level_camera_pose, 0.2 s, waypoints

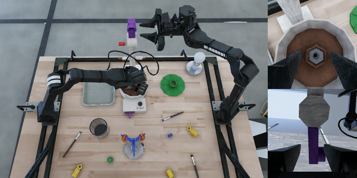R 32 652 585, -100 0 -3, 3 8 -100, 48. L -11 945 473, 23 87 44, 89 0 -46, 58. Camera 1020, -1 91 42, 100 1 0
R508663396400500497503508400048 L497736368523587544589500454058

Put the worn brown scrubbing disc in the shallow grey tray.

L497737368523587544589500454058
